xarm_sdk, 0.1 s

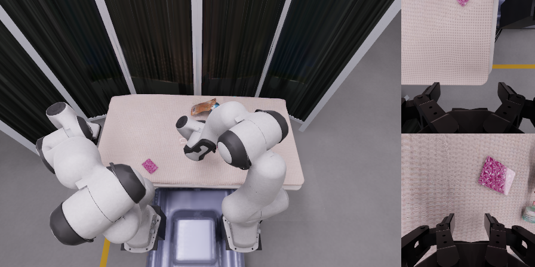R 354 -95 63, -1 -42 -91, -2 -91 42, 44. L 280 471 237, 0 0 -100, -100 -1 0, 85. Camera -194 -38 1204, 50 -1 -86, 0 -100 1
right.set_servo_cartesian([353.7, -95.3, 62.9, 155.1, 0.3, -1.3])
right.set_gripper_position(441)
left.set_servo_cartesian([279.9, 470.6, 236.5, 179.8, 0.1, -89.7])
left.set_gripper_position(850)

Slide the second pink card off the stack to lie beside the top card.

right.set_servo_cartesian([393.9, -171.7, 57.3, 154.8, -0.2, 0.0])
right.set_gripper_position(442)
left.set_servo_cartesian([279.6, 470.4, 236.8, 179.7, 0.1, -89.7])
